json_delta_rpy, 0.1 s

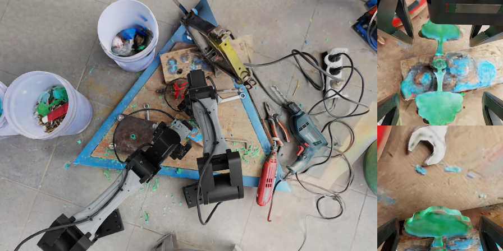R 273 -251 41, -8 12 -99, -88 -47 2, 83. L 232 -179 74, 31 -51 -80, -86 -52 0, 84. Camera 176 -199 981, 8 -2 -100, -31 -95 0

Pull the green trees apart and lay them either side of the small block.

{"right": {"position": {"x": 0.3, "y": -0.2, "z": 0.3}, "grip": 0.79}, "left": {"position": {"x": 0.3, "y": 0.1, "z": 0.1}, "rotation": {"roll": 0.0, "pitch": 0.0, "yaw": 0.2}, "grip": 0.84}}
